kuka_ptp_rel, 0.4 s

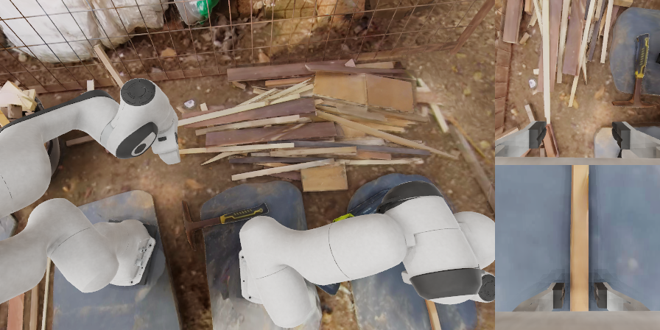R joints -61 46 -24 -116 45 152 -92, 22 -808 28, 4 0 -100, 30 -95 1, 35. L joints -39 -24 15 -159 9 135 83, 333 91 277, 0 1 -100, -94 -35 0, 77. Camera 80 -170 1098, 22 3 -97, 12 -99 0

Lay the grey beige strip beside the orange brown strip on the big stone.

R: PTP_REL {A1 1.14, A2 -2.06, A3 -1.32, A4 -1.20, A5 -1.12, A6 -1.00, A7 0.86}
R: GRIP(34.4)
L: PTP_REL {A1 0.00, A2 0.00, A3 0.00, A4 0.00, A5 0.00, A6 -0.15, A7 0.00}
L: GRIP(78.0)
